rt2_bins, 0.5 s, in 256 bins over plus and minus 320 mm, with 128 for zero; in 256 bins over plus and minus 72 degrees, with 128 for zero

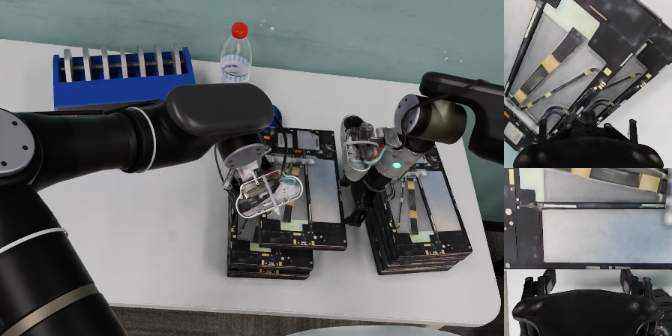R 413 -107 141, 1 19 -98, 100 -6 0, 70. L 443 65 138, 19 -24 -95, -52 79 -31, 0. Camera -4 206 932, 52 -15 -84, -7 -99 13

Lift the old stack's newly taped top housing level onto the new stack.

0 129 84 128 128 127 131 0 127 84 129 119 121 131 255
